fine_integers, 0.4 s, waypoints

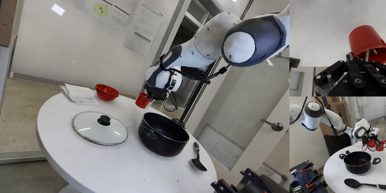R 820 -207 124, 42 -30 -86, 78 61 17, 6. Camera 142 458 369, 72 -65 -24, -53 -75 40
81960,-20737,12429,11917,23156,-1048,608

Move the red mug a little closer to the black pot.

79807,-18910,12010,13097,22900,-2193,13
